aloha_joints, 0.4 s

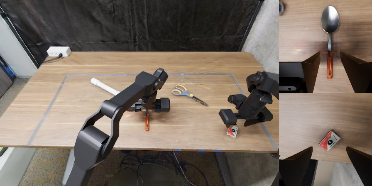R joints -19 121 98 -69 0 -26, 373 -379 56, -3 1 -100, 12 -99 -2, 75. L joints -32 140 125 -64 -8 -30, 457 -1 42, 24 2 -97, -1 -100 -2, 43. Camera 23 19 632, 68 2 -73, 2 -100 -2
[-0.551, 2.445, 2.185, -1.115, -0.143, -0.526, 0.50, -0.331, 2.116, 1.706, -1.199, -0.001, -0.451, 0.87]

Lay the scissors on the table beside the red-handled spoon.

[-0.456, 2.396, 2.103, -1.067, -0.126, -0.470, 0.51, -0.331, 2.116, 1.706, -1.199, -0.001, -0.451, 0.87]
